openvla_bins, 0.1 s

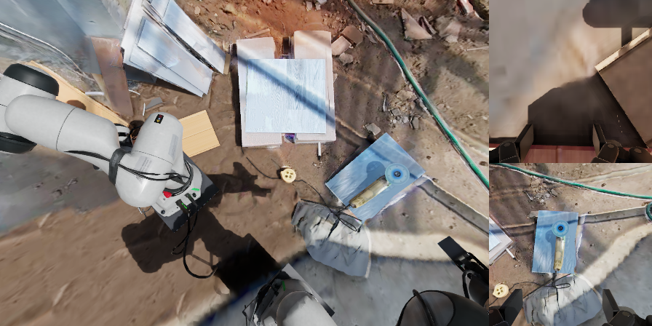R 469 202 511, 37 -12 92, 68 71 -18, 90. L -604 -16 1232, -3 23 97, -39 -90 20, 71. Camera 1199, 0 -24 -97

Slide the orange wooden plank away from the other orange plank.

128 128 128 128 128 128 255 132 127 128 128 128 127 201
